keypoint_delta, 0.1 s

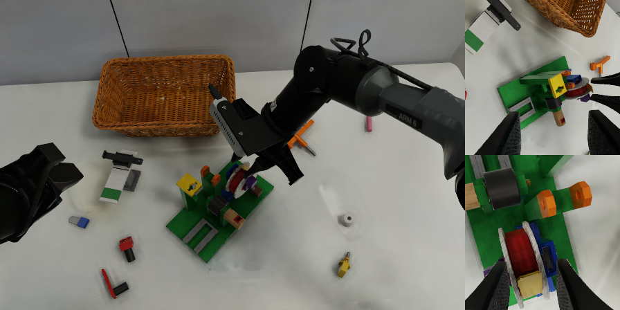R 20 554 318, -45 89 -12, -58 -19 79, 29. L -204 387 194, 27 72 64, 70 -60 38, 40. Camera 684, 0 85 52, 100 0 0

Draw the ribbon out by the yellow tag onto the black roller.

R499504498498499503503501496 L500500500497502498503497502
